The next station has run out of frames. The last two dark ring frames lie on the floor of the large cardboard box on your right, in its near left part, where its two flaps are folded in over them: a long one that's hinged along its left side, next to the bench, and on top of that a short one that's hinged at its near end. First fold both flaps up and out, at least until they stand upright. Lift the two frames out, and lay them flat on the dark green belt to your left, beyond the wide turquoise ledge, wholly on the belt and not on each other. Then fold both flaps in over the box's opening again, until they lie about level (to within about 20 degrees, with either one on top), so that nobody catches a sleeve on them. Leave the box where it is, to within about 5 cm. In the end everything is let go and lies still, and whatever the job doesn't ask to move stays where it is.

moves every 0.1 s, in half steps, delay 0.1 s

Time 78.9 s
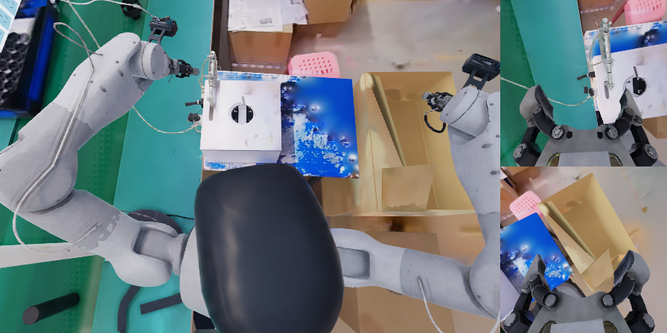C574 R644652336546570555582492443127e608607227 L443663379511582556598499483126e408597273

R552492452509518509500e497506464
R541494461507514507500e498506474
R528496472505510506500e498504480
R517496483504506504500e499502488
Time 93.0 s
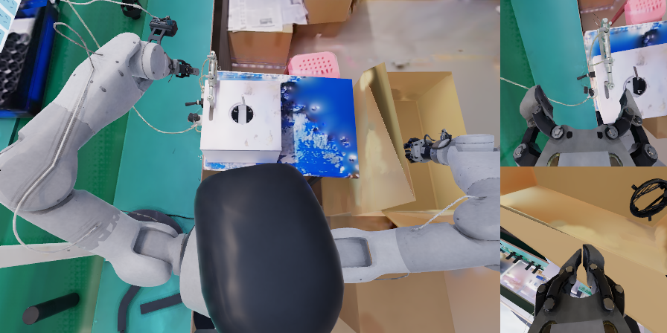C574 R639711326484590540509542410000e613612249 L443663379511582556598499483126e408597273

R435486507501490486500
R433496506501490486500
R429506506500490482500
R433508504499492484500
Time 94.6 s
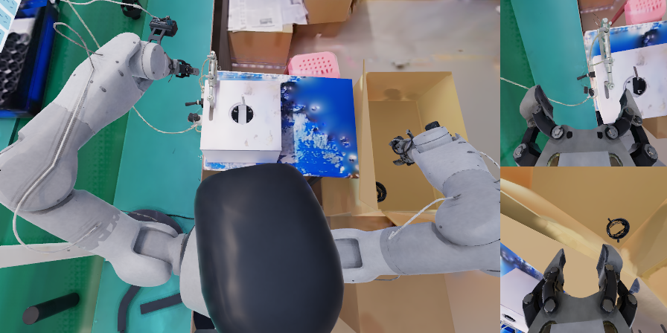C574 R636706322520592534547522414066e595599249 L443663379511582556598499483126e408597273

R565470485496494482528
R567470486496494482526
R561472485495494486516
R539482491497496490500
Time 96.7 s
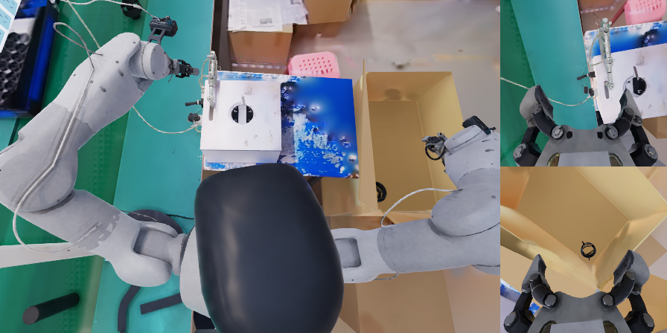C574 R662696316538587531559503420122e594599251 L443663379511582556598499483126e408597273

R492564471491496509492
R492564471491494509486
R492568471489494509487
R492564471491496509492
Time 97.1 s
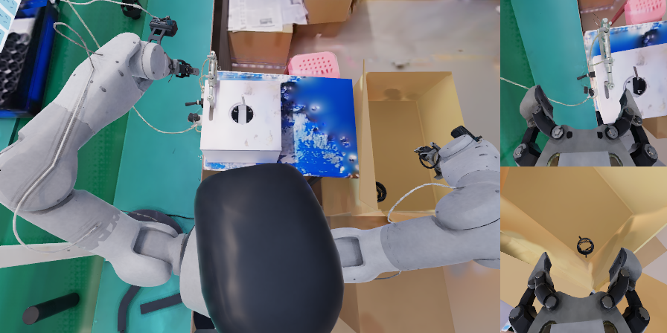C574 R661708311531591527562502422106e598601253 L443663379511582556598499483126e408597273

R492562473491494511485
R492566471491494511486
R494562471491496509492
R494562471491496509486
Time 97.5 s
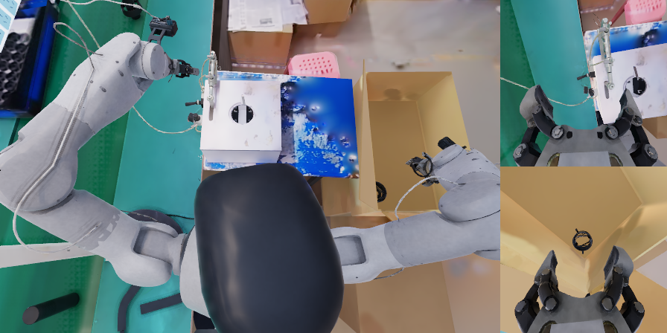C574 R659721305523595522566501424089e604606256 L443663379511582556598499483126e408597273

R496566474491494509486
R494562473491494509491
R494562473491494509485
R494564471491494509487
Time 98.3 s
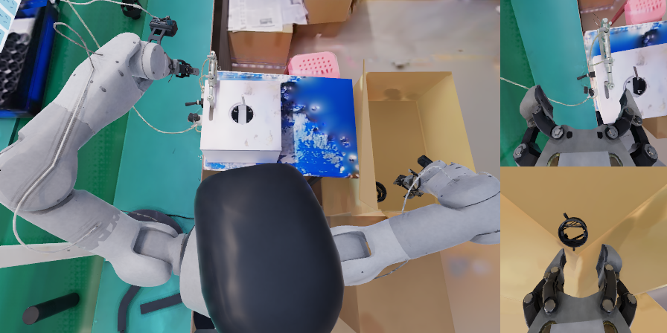C574 R657746294509599511571501430054e615620261 L443663379511582556598499483126e408597273

R495534488496496506500
R497528490496498506486
R497528490496498506486
R497530488496498504492
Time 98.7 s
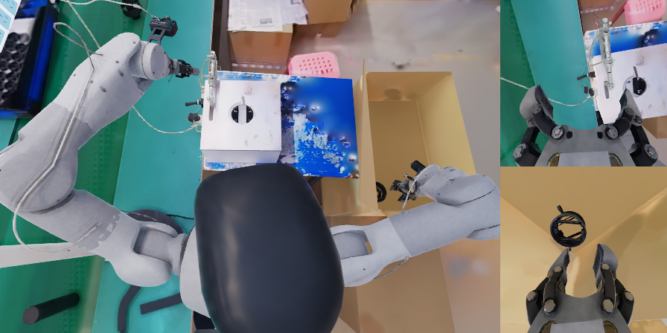C574 R656753290504600507573502432041e618626263 L443663379511582556598499483126e408597273

R497524492498498504500
R496520496
R496516496498498502500
R498514498
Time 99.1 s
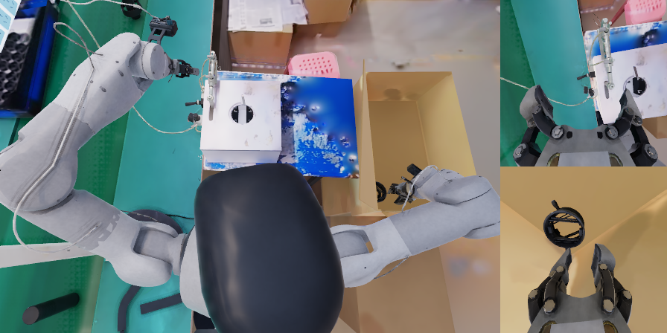C574 R655758288502600505574502433037e620630263 L443663379511582556598499483126e408597273

R498514498498498502500
R498514496
R498510496500498504500
R498506500
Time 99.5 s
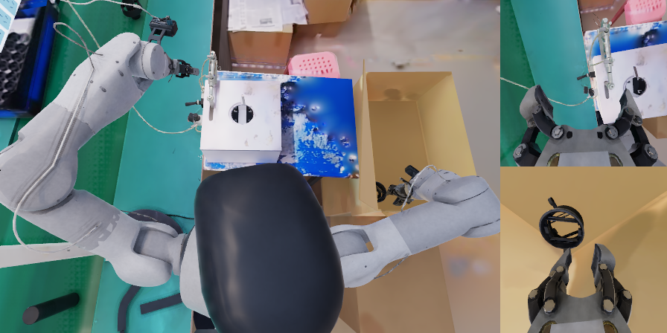C574 R655760287501600503575502433037e621632264 L443663379511582556598499483126e408597273

hold
hold
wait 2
R500524502
R502546502500496500500
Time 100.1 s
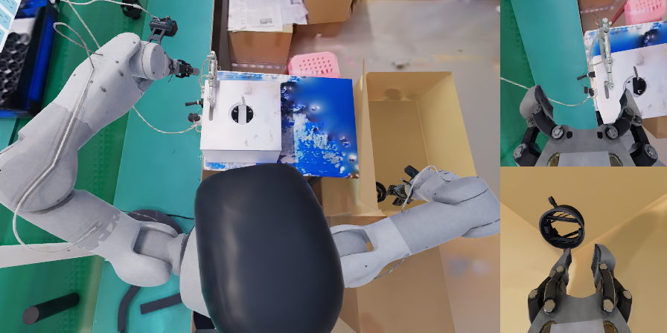C574 R655762288500600504575503434037e621634264 L443663379511582556598499483126e408597273

R502554500
R502544504500496500500
R502536504
R502520504
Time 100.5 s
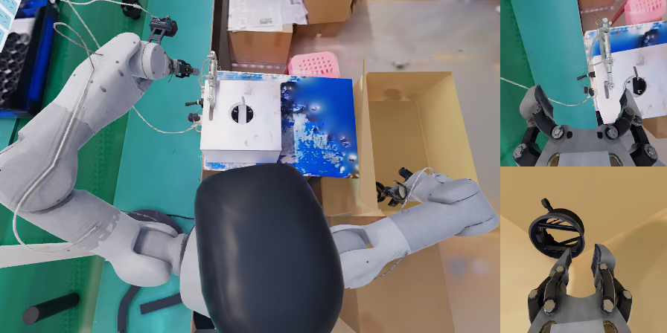C574 R655771288499600503577503436037e624641264 L443663379511582556598499483126e408597273

R502516502
R504516504
R502518502500498498500
R502516502
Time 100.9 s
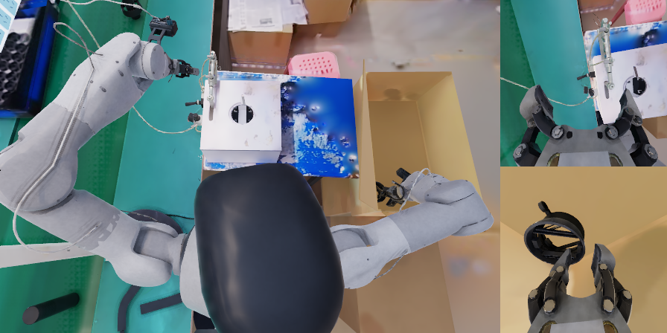C574 R656775288499600503577502437037e625645264 L443663379511582556598499483126e408597273

R500516502
R502516500
R502514500500498500500
R502508502500498500464
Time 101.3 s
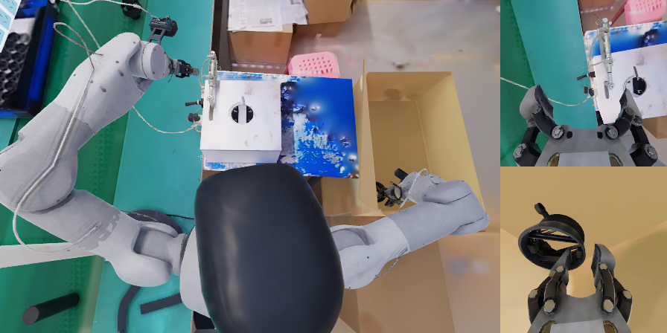C574 R656778288500600503578502437037e625647265 L443663379511582556598499483126e408597273

R500502502500500500464
R500500502500500500477
R500500500500500500495
R500500500500500500495
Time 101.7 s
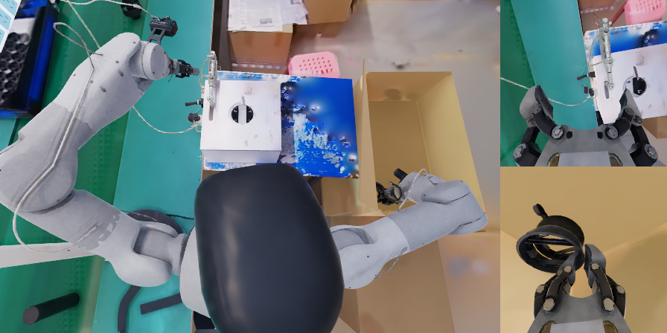C574 R656778288500600503578502438006e625647265 L443663379511582556598499483126e408597273

R500500502500500500495
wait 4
R500452500
R500404500
R503380506
R502382500
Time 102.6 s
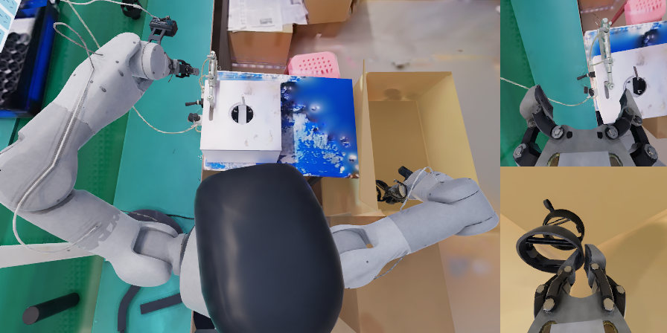C574 R656767289500600503578502438006e623639264 L443663379511582556598499483126e408597273

R502430498
R502476498
R496500496
hold
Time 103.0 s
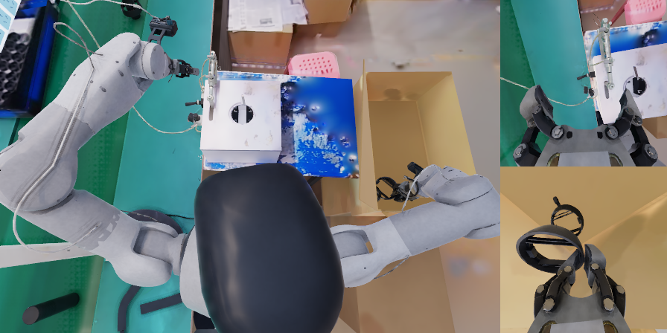C574 R656755289500600503578502438006e619628263 L443663379511582556598499483126e408597272

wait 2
R505472510512504505495 L508498499506506499495
R510444521521508512495 L516494497512514499495
R518442520519508510495 L517494493510514499500
R522440522521508508495 L517494493510514497495
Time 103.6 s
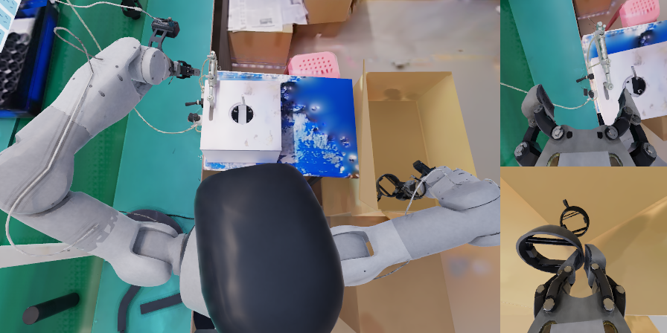C574 R656749291494599512576512436006e619626259 L445663379514579560597500477122e406597271

R520434526523510510495 L518494496512516497500
R520440522519510508495 L517496493510514497500
R516440523519508508495 L517496493510514497495
R510436527521508510495 L519494494512514497500
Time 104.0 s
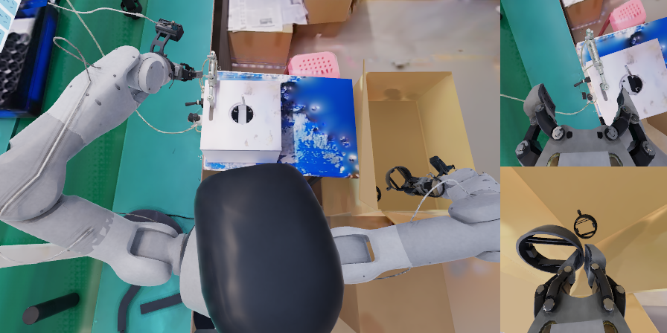C574 R659737296488596527570527434006e619622252 L448661378522573564594500467117e403598269

R510444523518506506495 L514496495510512499500
R500446524514506505495 L517496493510514499495
R489440531513506507495 L519494494512516497500
R492448527512504505495 L514496495510512497500
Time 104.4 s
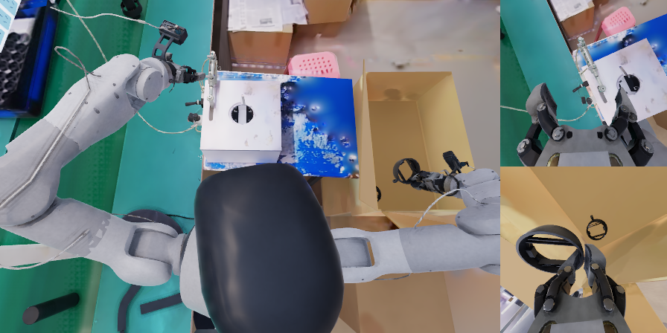C574 R659725301484591539565539435006e618619247 L452660377530567568590503457111e400599267

R484452527510504503495 L512496495510512497495
R471450532508504503495 L517494493510514497500
R471452532506502502495 L517496493510514499500
R465456533 L516496495510514499495
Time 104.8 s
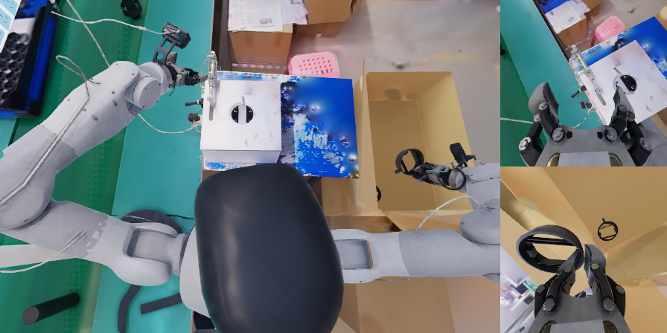C574 R654714308482587545561546436006e614613244 L456659377539560570585506448106e397601265

R457456534504500500495 L514496495510512497500
R451454536 L514496495510512497500
R453454536 L517498493510514497495
R453454538 L516498495510514497500
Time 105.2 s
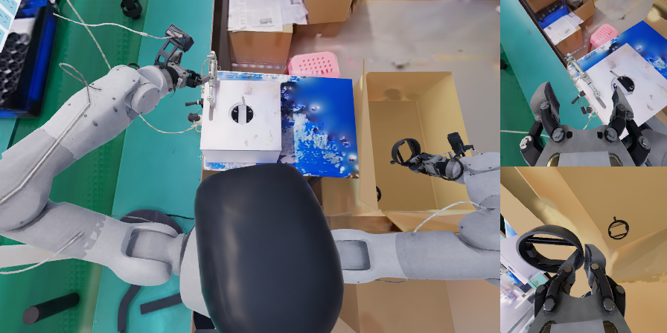C574 R646707313482587546561547436006e610608243 L459657376546554570580509441101e395602265

R451456538 L514500495508514499500
R468474523 L508502497504508498500
R468472523 L508500497506508499500
R459464529502500502495 L512498495510512499500
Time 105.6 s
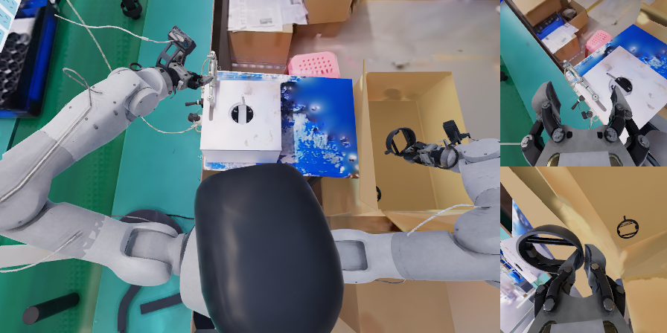C574 R638699319482587547561547436006e605604244 L462656375552549569575512435097e393604265

R451454538 L515500493510512497500
R468474523 L508502497504508498500
R468472523 L510502497504508498491
R459464529 L512496497510512499491
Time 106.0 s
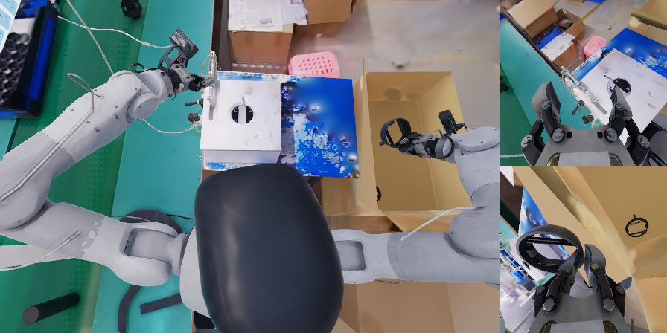C574 R631693325481586548561548437006e601601244 L464656375558545568570515430096e392605265

R449456536 L516496495510514497495
R468474521 L510500497506508499500
R466476521500498502495 L510498497506508499500
R454470526499500506495 L516494495510512497500
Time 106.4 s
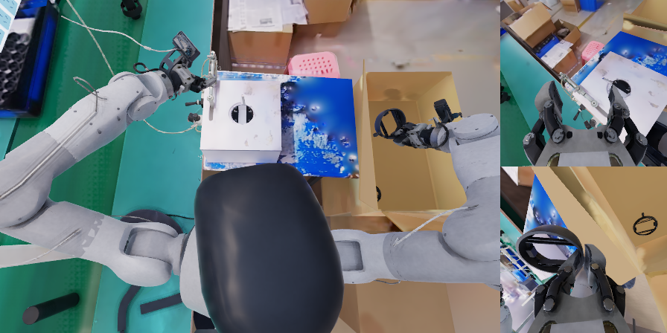C574 R622686330480586547560549436006e596598244 L467655374564539566564520426089e391607266

R449464532 L516494495510514497500
R447466530500496504495 L516494495510514497491
R442466527499494508495 L516492497512514497491
R448470526499496508495 L516496495510512497495
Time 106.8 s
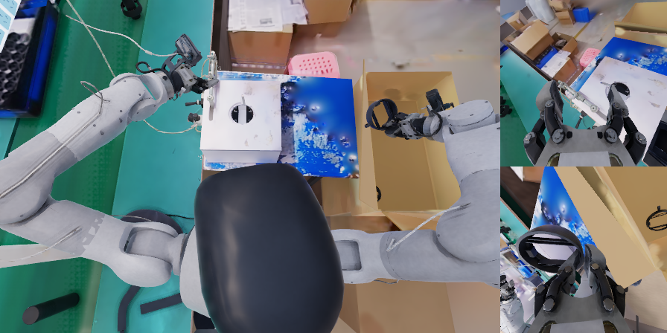C574 R610678336475585547558552437006e593597246 L471654373572533562556525421082e391608268

R446474524499496510495 L516496495510514497495
R438474523499494514495 L518494496512516497495
R446478520499494512495 L514494499510512497500
R444482517499492514495 L516496497510512499495
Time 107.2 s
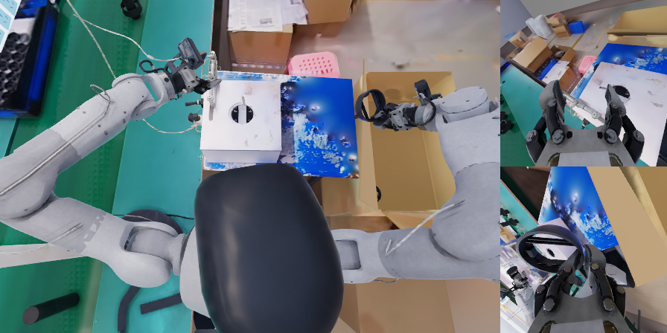C574 R600674340467583545556556439006e592596247 L474653372578527557549530419077e390610269

R435484515498492518495 L521494494512516499500
R443486513499492516495 L516494495510514497500
R443490509496492518495 L514496497510512497495
R435492509496490524495 L518496496512516497495
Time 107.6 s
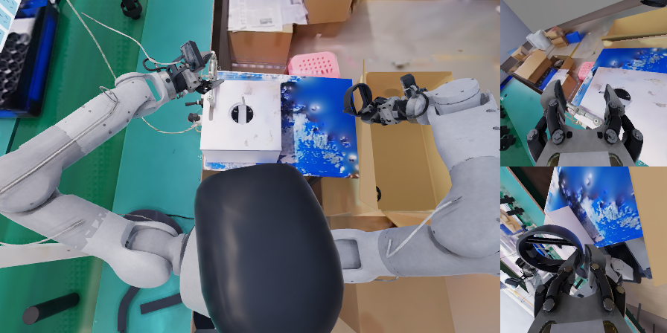C574 R588670342455579542552561441006e592597249 L477651371583521551542537417072e391611272

R441494507498490520495 L518496496510514499500
R441494507498492522495 L516496497510512499495
R431492506496490526495 L520492496512516497500
R439496505496490522495e508510523 L516494497510514497500
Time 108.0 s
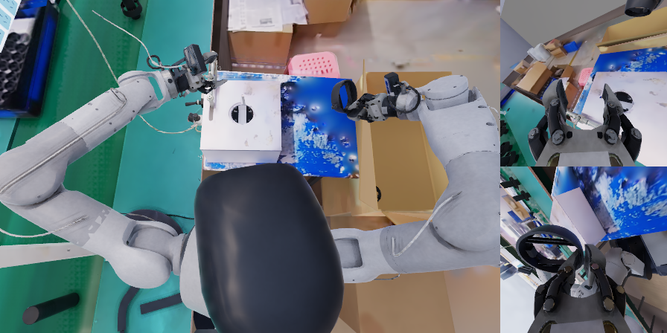C574 R576669344440571537545568443006e595599252 L481650370589516543533543416066e392612275

R439496507498490522495 L516496497510512499495
R433494506496490524495 L518494496512514499500
R439496505496490522495 L516494495510514497500
R439496505496490522495 L516496497510514497495
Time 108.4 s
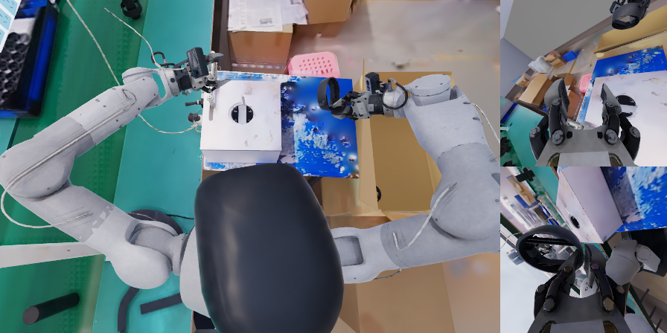C574 R561667345425559530536574444006e597602258 L485648369593511534525551417061e395614279

R433494506498490526495 L518496496512514499495
R439494505498490522495 L516496497510512499500
R440496503496490522495 L516494497510514497495
R431494504496490526495e522532530 L518494498512516497500
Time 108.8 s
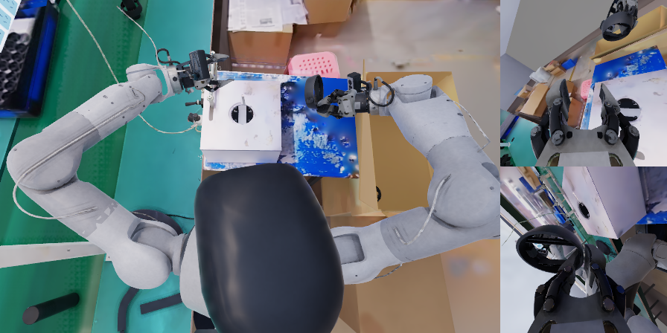C574 R549665346414546523527579444006e599606263 L489647368597507525517557420055e397615283

R440496503496490522495e524532528 L516494497510512499500
R439492505498490522495 L516494497510512499495
R433490508498490526495 L520492496512516497500
R441496505496490522495 L518496500510514497500
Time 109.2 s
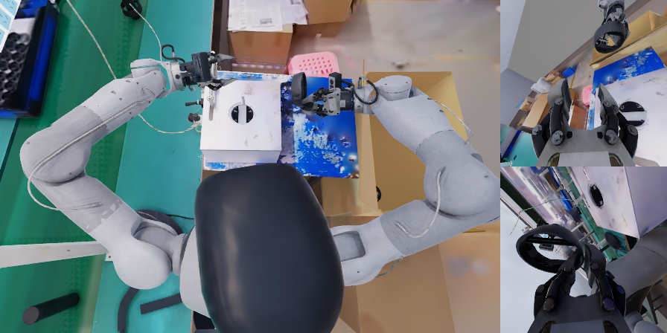C574 R535664347406531516517581445006e601611269 L492646367599504515509563423049e401617287

R439498505496490522495 L516496499512512497495
R437494505496492524495 L516494497512512497495
R442496503496490520495e505538537 L516494497510512499500
R466498501499494512495e510530521 L510496499506508499500
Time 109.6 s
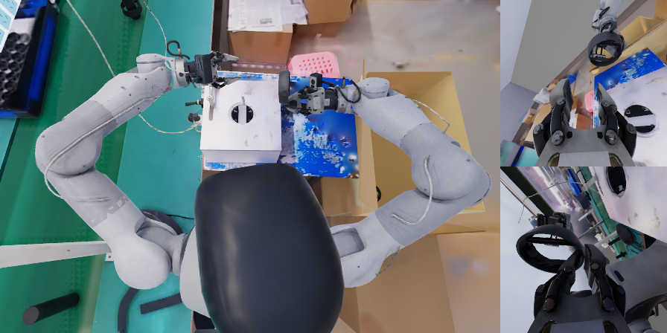C574 R525663347402518510509582443006e601616276 L495645366600502507504569427044e404618291

R474496504499496512495 L508498499506506499500
R472496504499496512495 L508498499506506499500
R472500504499496510495 L508496499504506498500
R476498502499496508495 L506498499504506498500
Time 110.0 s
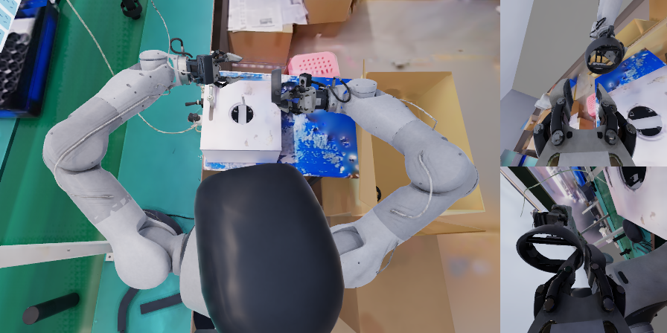C574 R519662348401510507504582443006e601621280 L497645366600501502501572430044e406619293

R480498502499496506495 L506498499504504500500
R482498502499498506495e507520511 L506498499504504500500
R484498503499498506495e511522509 L506496499
R486498503498498506495 L506498501502504498500
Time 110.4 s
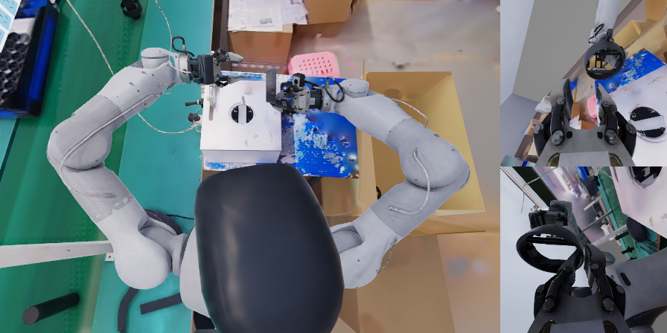C574 R515662348400504504501582442006e600624283 L498644366600501499499573432044e408620294

R486498503499498506495 L504498498504504498500
R492500501
R496500500
hold
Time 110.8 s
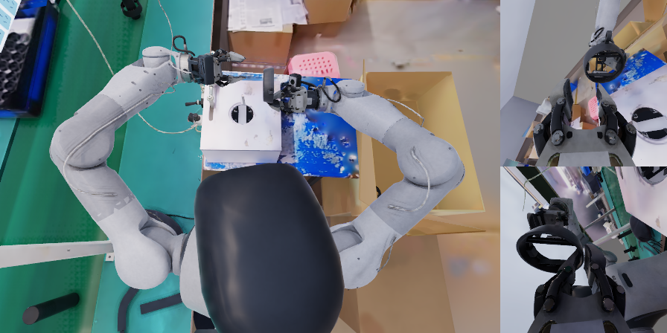C574 R513662348400502503500581442006e601626285 L498644365600500497498574433044e409620295

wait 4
L524500500
L548502498
L557502495
L547502496
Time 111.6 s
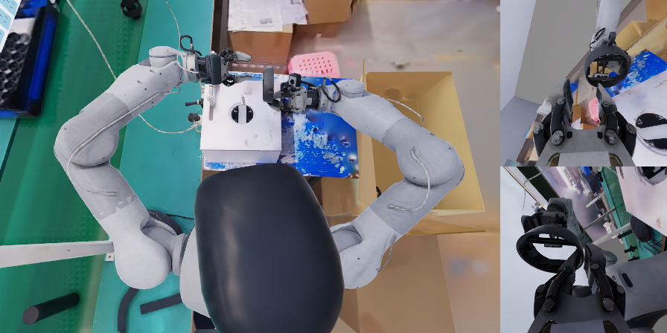C574 R513662348400502503500582442006e601626285 L506644365600500497498575434044e412620296

L536502497
L520502498
L516500499
L518500500
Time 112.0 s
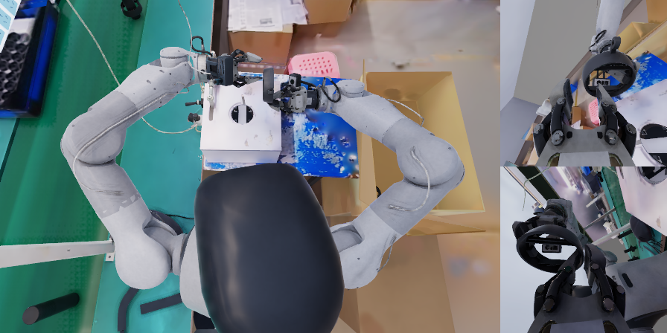C574 R513662348400502503500582442006e601626285 L511644365600500497498575433044e414620297

L518502500
L514502499
L514502501
L516500499
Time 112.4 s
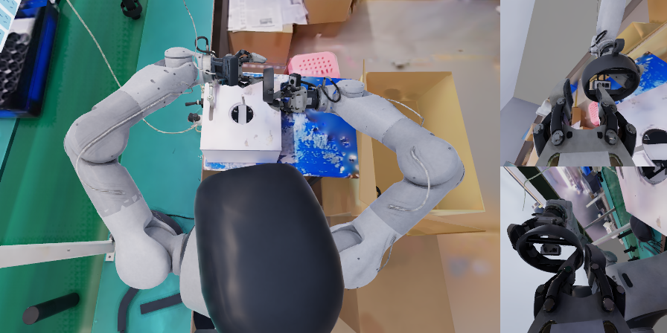C574 R513662348400502503500582442006e601626285 L514644365600500497498575433044e416620298

L516500499
L510500501
L504500500500500500460
L500500502500500500460
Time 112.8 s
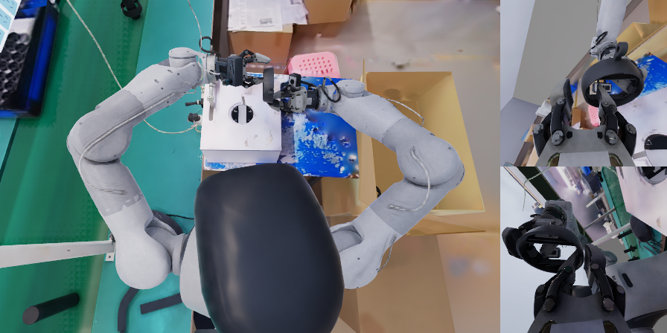C574 R513662348400502503500582442006e601626285 L516644364600500497498575433037e417620299

L500500502500500500470
L500500500498500500489
hold
hold
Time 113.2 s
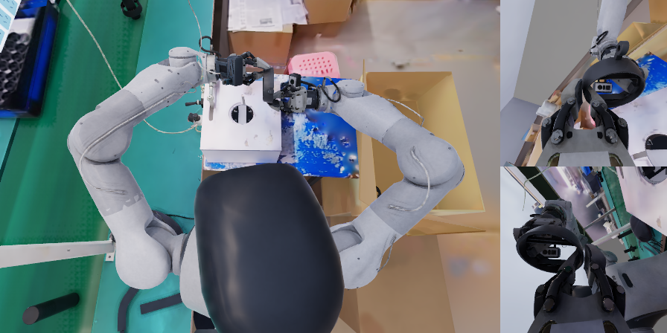C574 R513662348400502503499581442006e601626285 L516644365600500497498574433004e418620299

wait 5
R500500500500500500529
R500500500500500500529
R500500500500500500522
R500500500500500500505
hold
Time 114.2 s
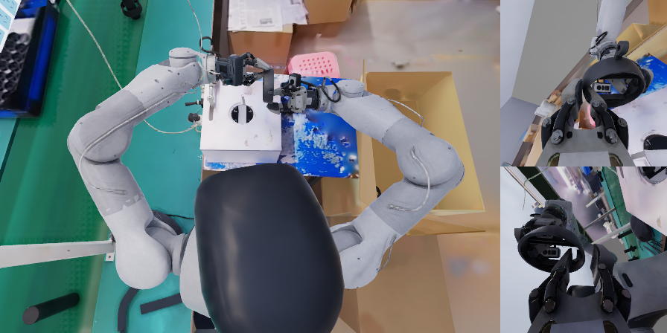C574 R513662348400502503500582442033e601626284 L517644364600500497498574433004e417620298

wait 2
R530500501 L470500501
R560500499500500498500 L440500503502500502496
R578500501498504496500 L423502508
R548498502 L453502504
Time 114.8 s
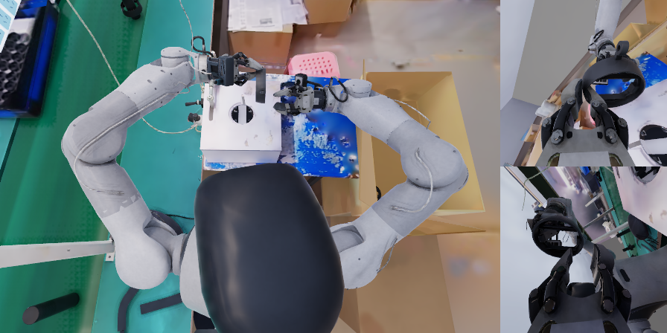C574 R520662348400503503501581442033e603626283 L509644364600500496497575433004e414620297

R544500500501504492500e530506474 L454508502501496508496
R553506494503506484500e535502463 L440512497501498514496
R560498499503510484500 L426510500501498516496
R557502495504510478500 L428514496502498520496
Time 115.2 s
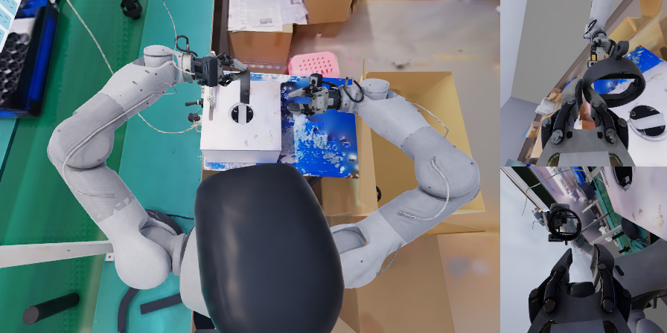C574 R532663348401513507506582443033e609625276 L496646364600509497491575434004e408617293

R561506495504510476500 L428514496504496524496
R557502495502510478500 L432514494504496522496
R557504495502510478500 L432516494504498522496
R559506493504510476500e520490456 L428518494504498526496
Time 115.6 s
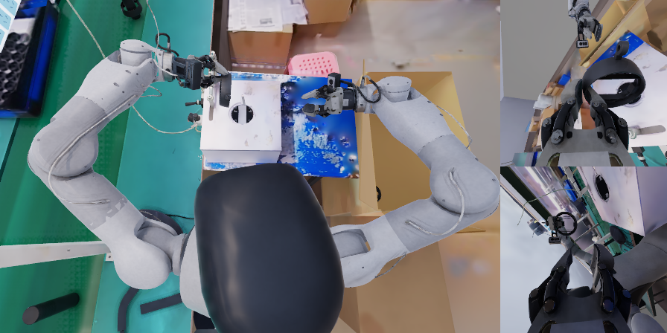C574 R542664347405527514515581444033e612622268 L484649363597523499481575436004e404614288

R559506495504510476500e518494457 L430514496504496524496
R557502495504510478500 L430512496504496522496e476490472
R557504495504512478500 L428516494504496524496e478492474
R555504495504510478500 L432512496504496522496
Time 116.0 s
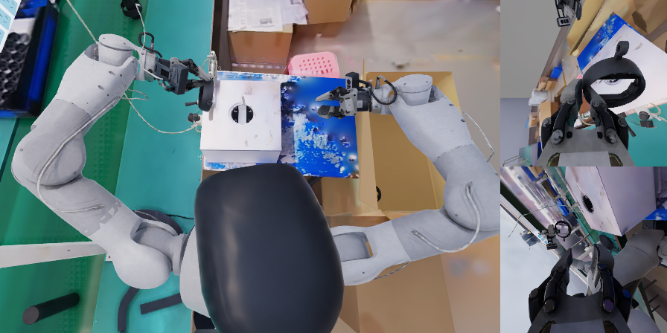C574 R554665346412543521526579445033e614619261 L470653361591541501468572438004e401611283

R557506495502510478500 L432512494504498522496
R559506495502510476500 L428516494504496524496
R557506495502510476500 L430514496504496524496
R555506495504510476500 L430514494504498524496
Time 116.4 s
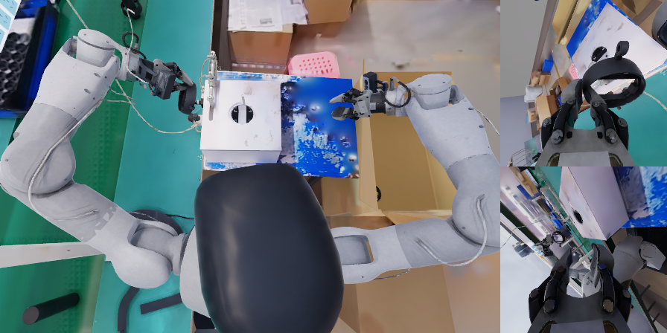C574 R565667345423557528535575444033e614616254 L456657360583556503457567440004e399608278

R557508493504510476500 L428516494504496524496
R555506493502510478500 L430514494504496522496
R557506493502510476500 L432514492504496522496
R559508493502510474500 L428516494504496524496
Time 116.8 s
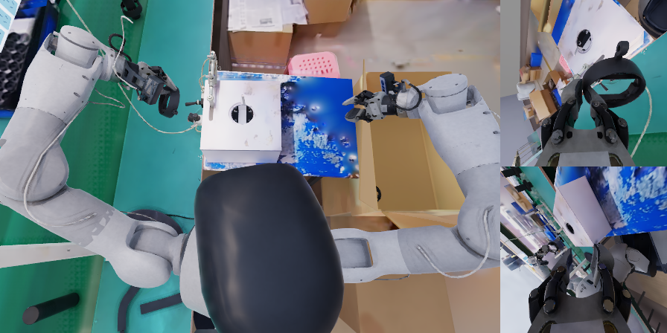C574 R578669344438570536545569443033e613612248 L440660358570571507445559441004e398606274

R555506493502510478500 L430514494504498524496
R555508493502510478500 L430514494504498524496
R559510491502510476500 L430514494504496524496
R555510491502510478500 L432514492504496522496
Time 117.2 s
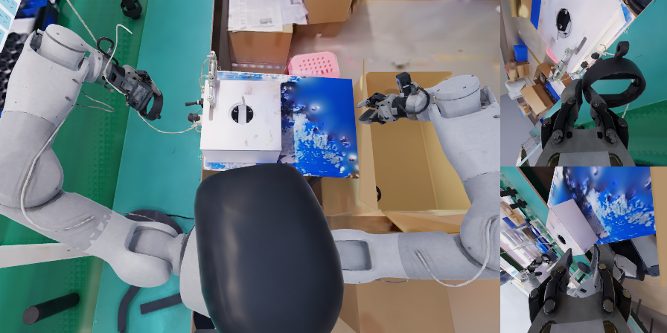C574 R588670343451577541551563442033e611610244 L427663357558581509437551442004e397604271

R555512487502508480500 L432516492504498524496
R555518485502506482500 L428518492504498524496
R554518484501506484500 L432516492504498524496
R554520480499506484500e489490487 L433518490504498522496
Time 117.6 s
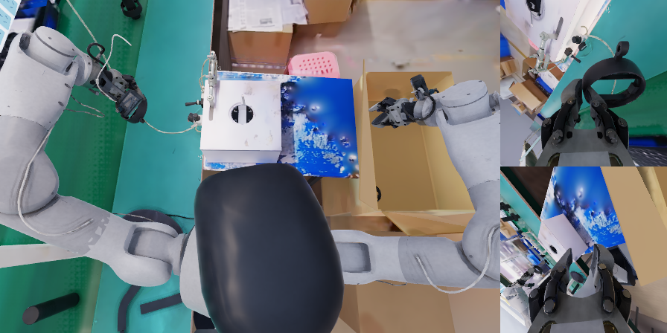C574 R600673341465583544557556440033e610608240 L413667355542590512429541442004e397602268

R556524477499504484500e491490487 L431522488502498522496
R554526476497504486500 L435522488502498520496
R552530474497502490500 L437524487502500518496
R555532472497500490500 L433526484501500516496
